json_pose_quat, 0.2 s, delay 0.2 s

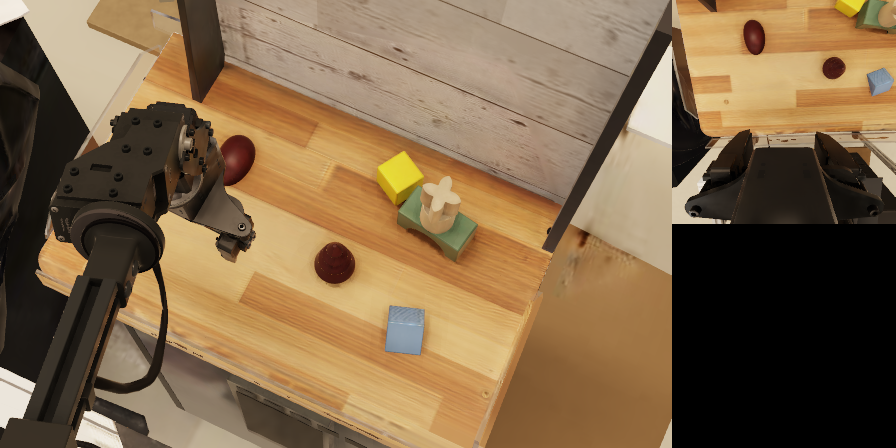R 215 67 153, 8 0 -100, -6 -100 0, 56. Camera 6 -137 864, 33 15 -93, 41 -91 0
{"arm": {"position": [0.215, 0.067, 0.153], "rotation": [0.001, 0.999, -0.029, 0.041], "gripper": 0.056}}

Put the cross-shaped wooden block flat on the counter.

{"arm": {"position": [0.232, 0.046, 0.154], "rotation": [0.001, 0.998, 0.041, 0.038]}}
